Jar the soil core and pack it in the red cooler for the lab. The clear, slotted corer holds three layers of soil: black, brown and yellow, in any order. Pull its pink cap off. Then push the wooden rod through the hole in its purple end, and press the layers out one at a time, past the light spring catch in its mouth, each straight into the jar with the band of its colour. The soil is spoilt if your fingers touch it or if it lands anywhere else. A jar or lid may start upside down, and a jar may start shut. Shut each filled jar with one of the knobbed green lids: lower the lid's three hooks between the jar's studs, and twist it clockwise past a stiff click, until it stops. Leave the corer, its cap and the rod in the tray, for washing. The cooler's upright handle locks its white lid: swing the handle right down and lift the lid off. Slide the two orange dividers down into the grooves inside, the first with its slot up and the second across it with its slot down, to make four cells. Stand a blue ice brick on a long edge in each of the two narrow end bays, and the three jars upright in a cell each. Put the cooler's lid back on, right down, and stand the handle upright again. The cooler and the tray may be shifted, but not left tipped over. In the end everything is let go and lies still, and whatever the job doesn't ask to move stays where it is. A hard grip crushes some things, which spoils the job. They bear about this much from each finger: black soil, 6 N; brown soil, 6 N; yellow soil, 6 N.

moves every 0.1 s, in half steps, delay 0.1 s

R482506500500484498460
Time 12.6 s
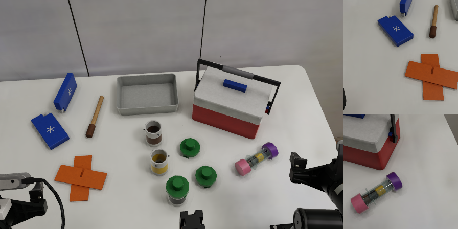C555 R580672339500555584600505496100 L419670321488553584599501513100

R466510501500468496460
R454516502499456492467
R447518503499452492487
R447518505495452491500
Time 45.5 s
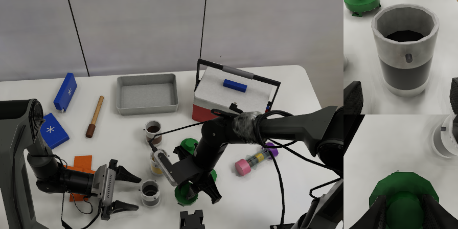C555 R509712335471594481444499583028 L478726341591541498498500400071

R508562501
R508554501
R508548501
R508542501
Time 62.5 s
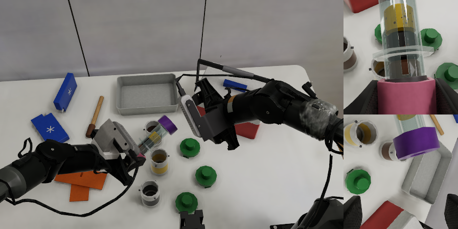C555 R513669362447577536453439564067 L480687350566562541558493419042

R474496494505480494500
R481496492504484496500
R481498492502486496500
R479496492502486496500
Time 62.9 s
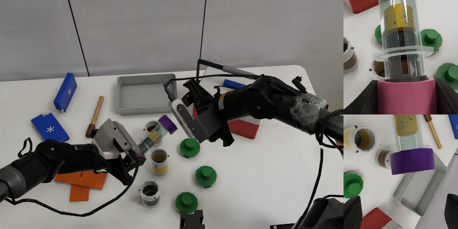C555 R509668361446578533444438555067 L480687350566562541558493419042

R481498492502484496500
R481498492502484496500
R481496492502484496500
R485498493502490498500
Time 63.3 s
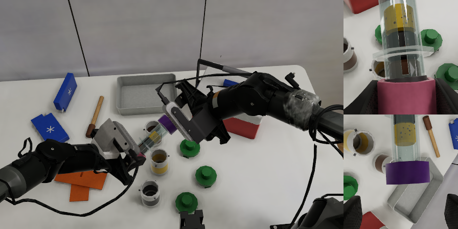C555 R505668361446579529437439548067 L480687350566562541558493419042

R490498495
R496498496
hold
hold
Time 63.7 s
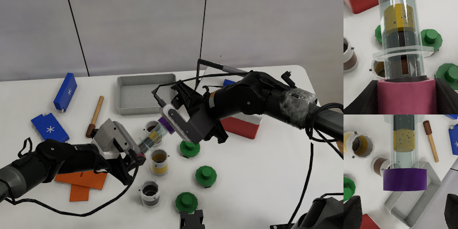C555 R504668360446579529436439547067 L480687350566562541558493419042

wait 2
R485516507
R477530512502502498500
R470536517
R476530516
R483526514
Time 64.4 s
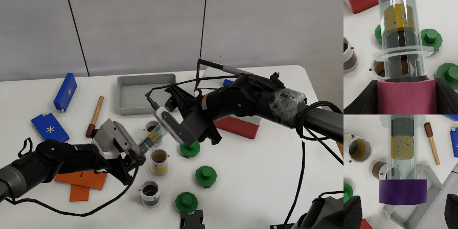C555 R500672362447580529435440547067 L480687350566562541558493419042

R487524513
R487524511
R489522509
R491522509
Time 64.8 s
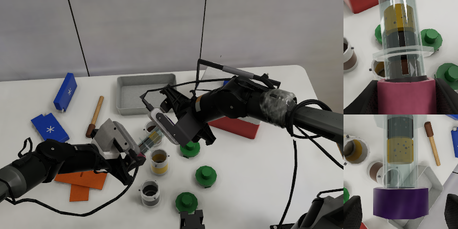C555 R498675363447579529435440547067 L480687350566562541558493419042

R491520507
R491520507
R493518507
R495512506
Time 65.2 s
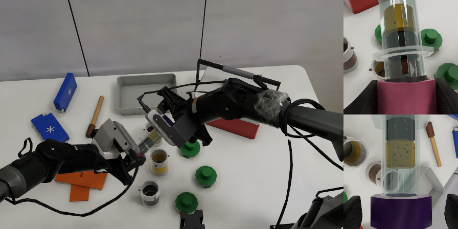C555 R496677364447580529435440547067 L480687350566562541558493419042

R500508504
R500506502
R500506502
R500506502
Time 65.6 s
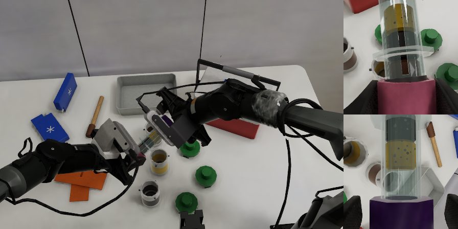C555 R496678365447579529435440547067 L480687350566562541558493419042

R500506502
hold
hold
hold
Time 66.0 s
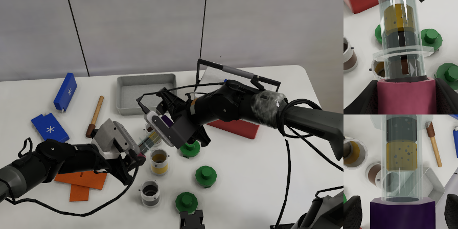C555 R496679365447579529436439547067 L480687350566562541558493419042

hold
R500500500500500500460
R500500500500500500460
R500500500500500500460
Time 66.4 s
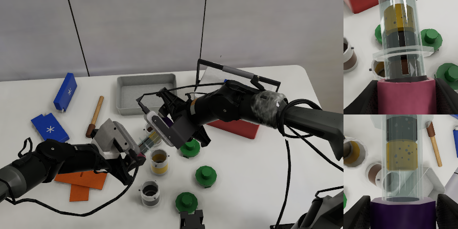C555 R496679365447579530436439547046 L480687350566562541558493419042

R500500500500500500460
R500498500500500500460
R500500500500500500460
hold
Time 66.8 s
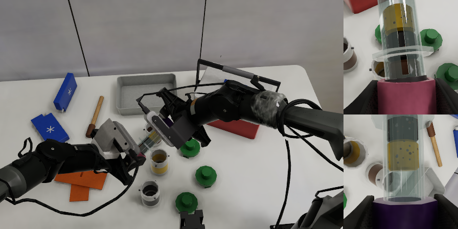C555 R496679365447579530436439547046 L480687350566562541558493419042

hold
R504498504502502500490 L498504498500500502490
R505496509 L496508496
R507494513504502498490 L493514491498502504490
R509492515 L489518487497502506490
R512492519506502499490 L488522483495502506490
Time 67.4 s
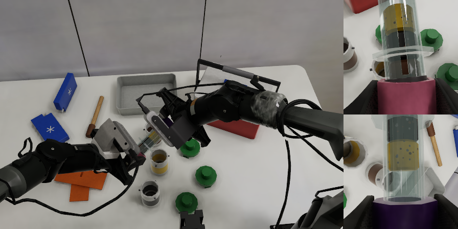C555 R496679365447579530436439547046 L480687350566563542558493419042

R516488524508502499490 L484528478495504508490
R516488524506502499490 L484526478495502506490
R517488528508504499490 L486530477495504508490
R521486532510504497490 L486534477493504509490
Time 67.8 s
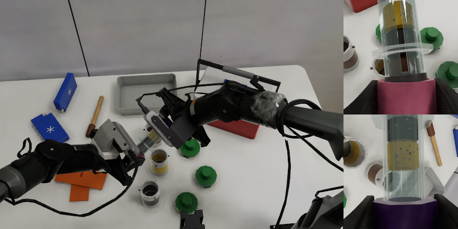C555 R496679365447579530436439547046 L479688349566563541558493419042

R517484530510504499490 L490532477493506507490
R512482523508504501490 L490528479493504507490
R510480519506504503490 L488528475493504505490
R507480515504504504490 L490526477493504505490
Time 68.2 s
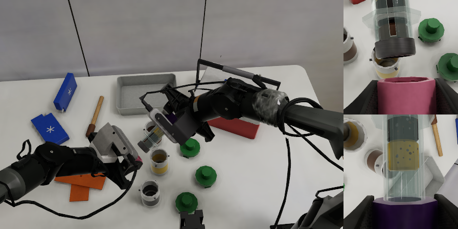C555 R499679369450580534434439545046 L478690348564565540557494418042

R505480513504502504490 L494522481496504504490
R501480508 L496516484
R501480508 L496514484
R501480506 L498514484
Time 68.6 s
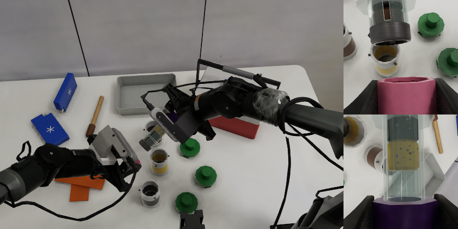C555 R500679370450580535434439545046 L477691347563566539557495418042

R501480506 L498514484
R499480506 L497510488
R498482504 L499504492
R498486502
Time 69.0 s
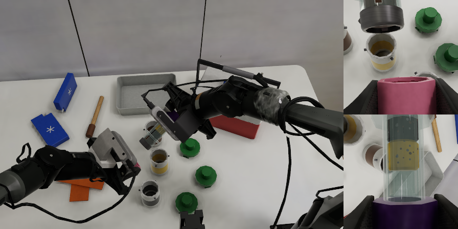C555 R500678371450579536435438544046 L477693346564567538556493417042

R500494500
hold
hold
hold
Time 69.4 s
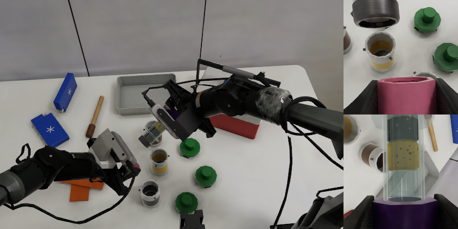C555 R500677371449578536435438544046 L477693346564567538556493417042

hold
R528500501495512506490
R556502499493524509490
R564504500491530511490 L501496530498492502490
R558506499491528511490 L502492560495484506490
R552506503493524509490 L504488587493476505490
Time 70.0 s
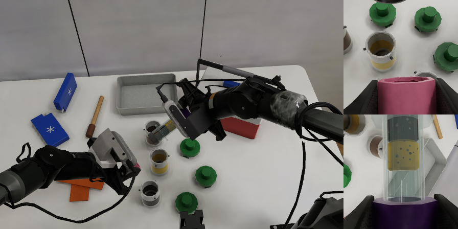C555 R508676370450577539444437553046 L477693347563568537557493418042

R536504503495518508490 L501490576495478506490
R536504501495518510490 L503492577495478506490
R540504502493520509490 L504492581493478505490
R546506500493522509490 L505488595493474505490
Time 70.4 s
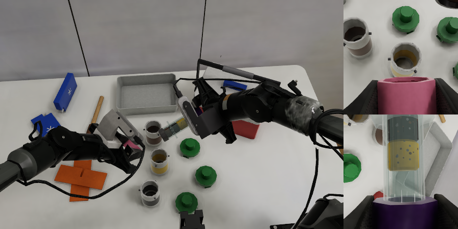C555 R515676371451577542452436561046 L477692358556572541565492425042

R534506501493518507490 L503490575498478504490
R518506500495510506490 L503494577498478504490
R506506501498506504490 L504498583497478506490
R502506500 L507496597495474506490
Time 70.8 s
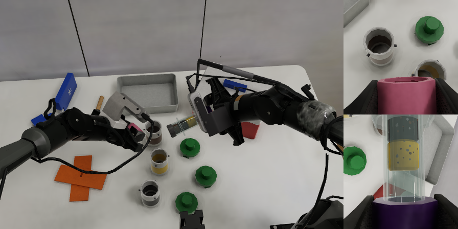C555 R521676371452576544460436566046 L477691372548576544575491434042

R500506500 L505496577498478504490
R500506500 L505502577498478504490
R500506500 L507510579498478504490
R500504500 L509514591496474504490
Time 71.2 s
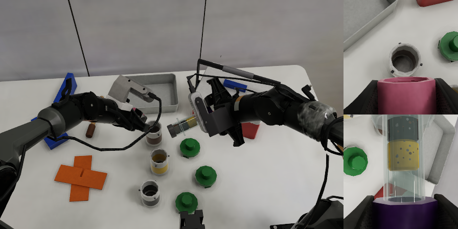C555 R521676370452576544461437567046 L477692384539579547583493444042

L510512569498480502490
L510518567496480502490
L509526571496480504490
L510532583496476504490
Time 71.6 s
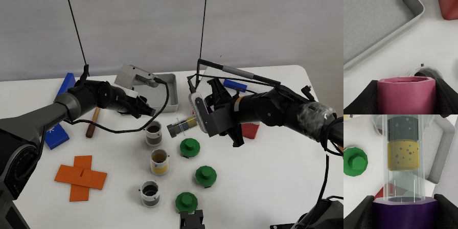C555 R521677371452576545462436567046 L478696396531582548589493455042

L508524565498482504490
L508528563498482504490
L512532567496480504490
L513540578496476504490
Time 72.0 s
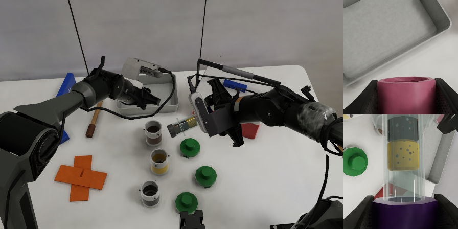C555 R521677371452576545462436567046 L478702405523584548593495464042

L508532559498480502490
L508532559498480502490
L510534565498480504490
L513540578496478504490
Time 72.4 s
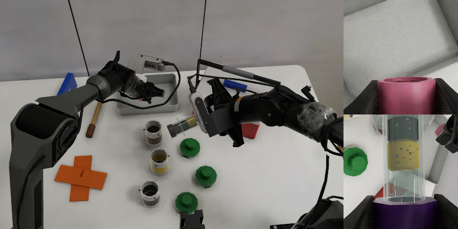C555 R521677371452576545462436567046 L478709415515587548597497475042

L511532557498482504490
L509540551498484504490
L509546549498484502490
L512548547498486502490
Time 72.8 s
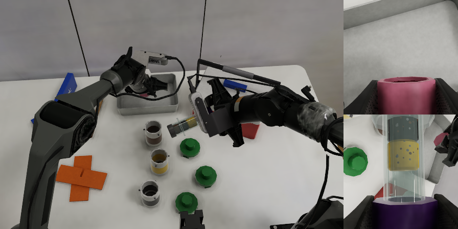C555 R521677371452576545462436567046 L478717426506589546599500487042

L509538535500490500490
L508532523
L507526515
L507524513
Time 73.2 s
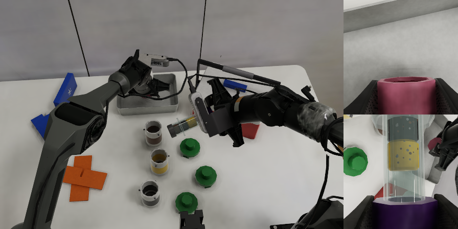C555 R521677371452576545462436567046 L478725428503590543600501491042

L509520515
L509520513
L509520511
L507520509
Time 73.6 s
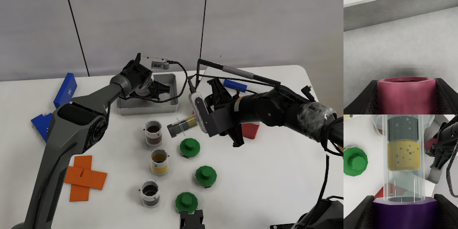C555 R521677371452576545462436567046 L479728429503590544600501491042

L507518509
L507518509
L507512509
L505508509
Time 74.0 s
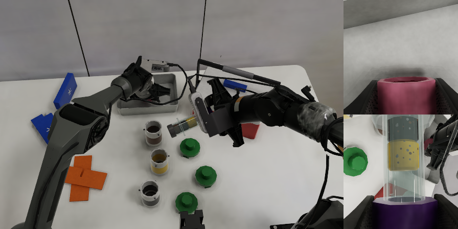C555 R521677371452576545462436567046 L479730429503590544600501491042

L505504507
L505504507
L505504507
L505504507
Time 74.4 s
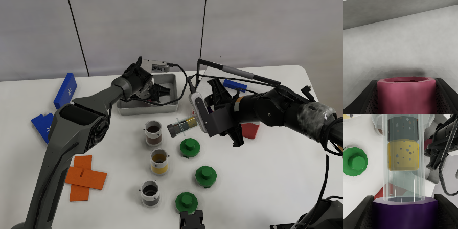C555 R521677371452576545462436567046 L479730430503589545600501491042

L506504505
L504504502
L502504500
hold
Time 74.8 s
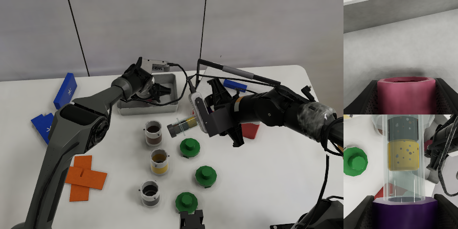C555 R521677371452576545462436567046 L479730430504589546600500491042

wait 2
L500502498498500502514
L500502498498500502512
L500502498498500502510
L502494500
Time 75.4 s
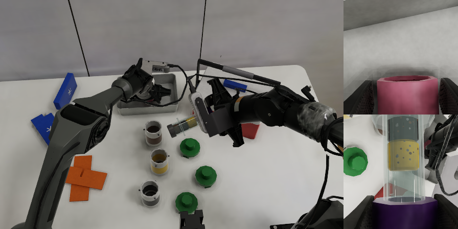C555 R521677371452576545462436567046 L479732430503589545600501491053

L502488502
L504488504
L501458492
L498428478
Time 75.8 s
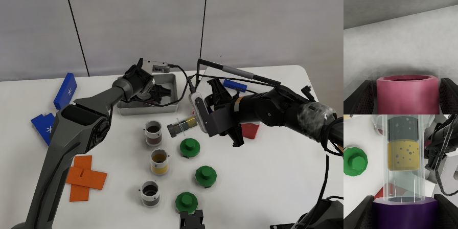C555 R521677371452576545462436567046 L479731430503589545600501492053

L479410462
L462408452
L447432447
L435454448496502500500
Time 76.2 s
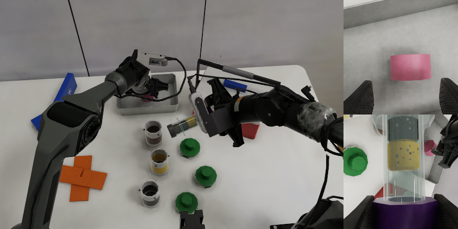C555 R521677371452576545462436567046 L476716423503589546600502490053

L432466451
L430474451
L432478451
L434480452500502498500
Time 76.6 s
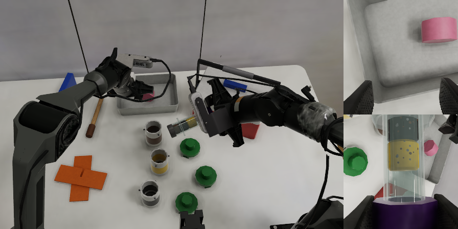C555 R521677371452576545462436567046 L464711414502590543600502490053

L434492452
L432500449
L434508450500502498500
L434518452
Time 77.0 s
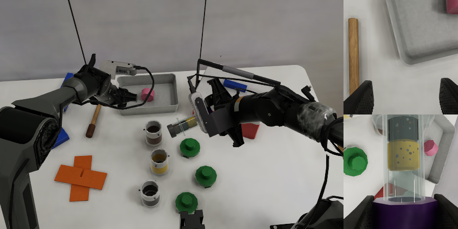C555 R521677371452576545462436567046 L454710406503591542599502489053

L436524454
L442528458500500498500
L458518472
L466516477
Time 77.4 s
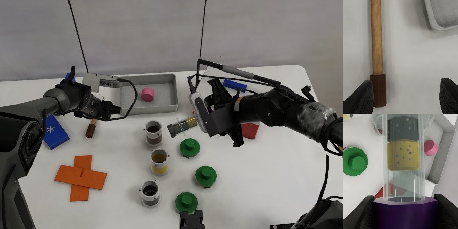C555 R521677371452576545462436567046 L444714398503591541599502488053

L468514479
L470514479
L474512481502500498500
L477510486
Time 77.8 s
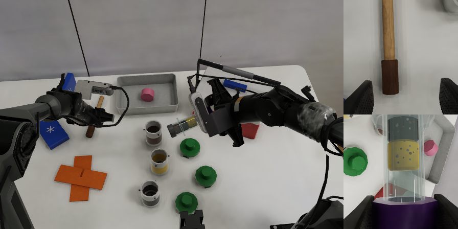C555 R521677371452576545462436567046 L440717394504591541599501487053

L481506488
L483506490
L483506490
L483506490
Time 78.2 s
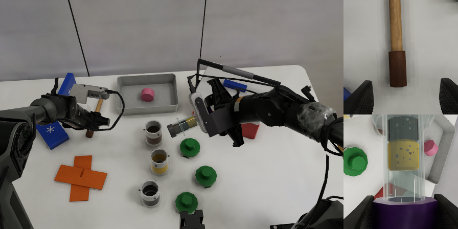C555 R521677371452576545462436567046 L437718392504591541599501487053

L485506491
L489502493
L492500495
L494498497
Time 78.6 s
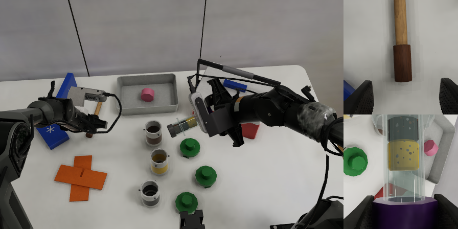C555 R521677371452576545462436567046 L435719391504591541599501487053

L496500500
L496500500
L496500500
L496500500
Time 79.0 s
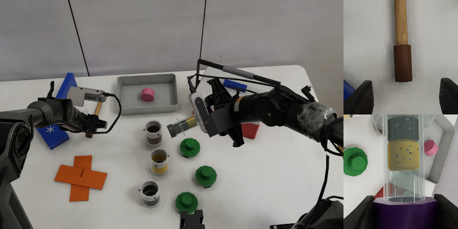C555 R521677371452576545462436567046 L435719391505591541599501487053

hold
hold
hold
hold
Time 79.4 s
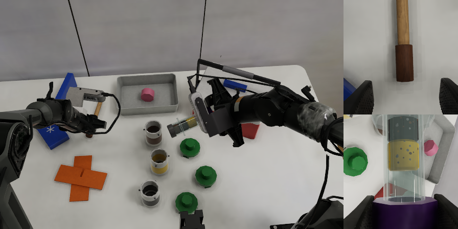C555 R521677371452576545462436567046 L435719391505591542599501488053

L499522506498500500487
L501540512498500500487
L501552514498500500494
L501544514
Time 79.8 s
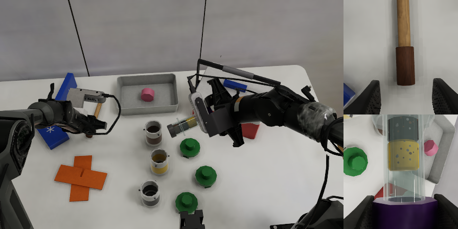C555 R521677371452576545462436567046 L435722392505591541599500488041

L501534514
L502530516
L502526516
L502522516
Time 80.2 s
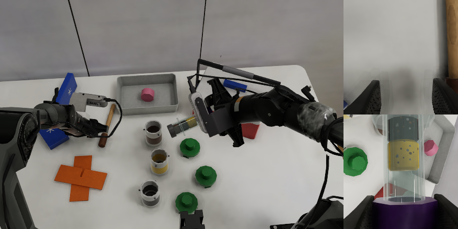C555 R521677371452576545462436567046 L435728393505591541599500488041

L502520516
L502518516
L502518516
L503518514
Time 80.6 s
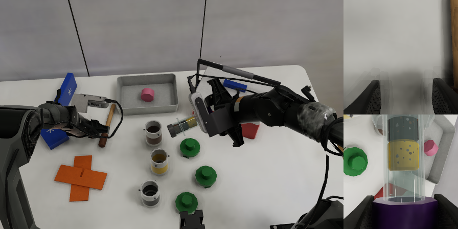C555 R521677371452576545462436567046 L435731394505591541599500488041

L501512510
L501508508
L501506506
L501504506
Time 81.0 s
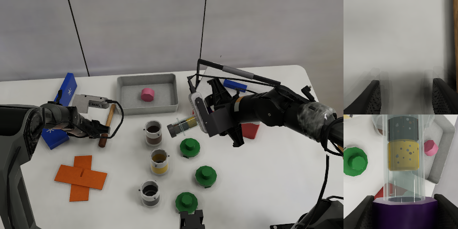C555 R521677371452576545462436567046 L435732395505591541599500488041

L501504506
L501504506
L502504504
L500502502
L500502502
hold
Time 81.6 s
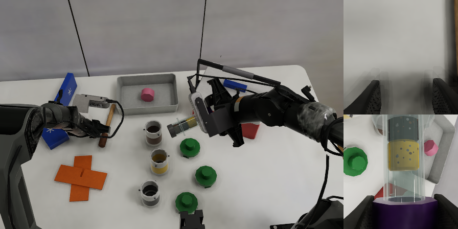C555 R521677371452576545462436567046 L435733396505591541599500488041

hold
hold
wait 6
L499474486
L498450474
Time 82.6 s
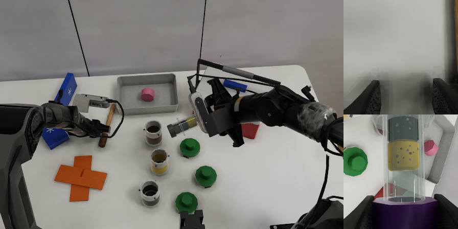C555 R521677371452576545462436567046 L435732396505591541599500488041

L516436453498500500500
L532438439494500501500
L540460441492502501500
L535478451492502503500
